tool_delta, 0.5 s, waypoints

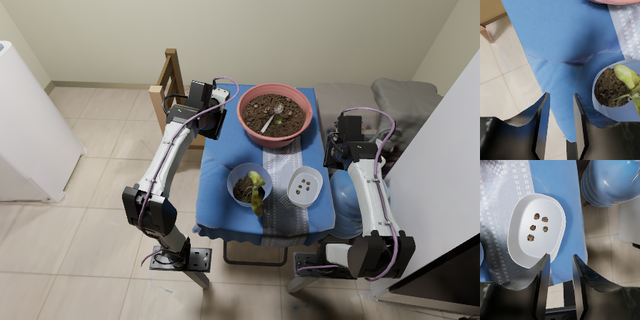R 309 777 457, 12 83 54, 98 -1 -19, 25. L -89 728 553, 27 77 57, 90 0 -43, 27. Camera 988, 0 86 52, 100 0 0

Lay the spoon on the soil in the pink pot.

done
